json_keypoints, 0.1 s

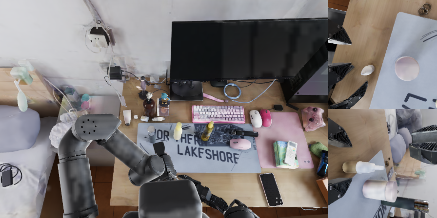R 239 -65 28, 46 84 -29, 88 -48 0, 59. L 229 1 149, 0 1 -100, 27 -96 -1, 36. Camera 38 7 1233, 46 0 -89, 1 -100 0
{"right": {"points": [184.3, -165.5, 62.5, 204.4, -45.9, 27.4, 273.5, -83.2, 27.8]}, "left": {"points": [228.8, -0.2, 269.0, 236.2, -26.1, 148.7, 220.8, 27.9, 149.3]}}

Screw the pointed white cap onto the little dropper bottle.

{"right": {"points": [169.4, -180.9, 86.0, 189.5, -60.9, 52.1, 259.3, -98.6, 52.4]}, "left": {"points": [227.6, 1.2, 273.0, 235.6, -26.0, 153.0, 219.9, 28.8, 153.0]}}
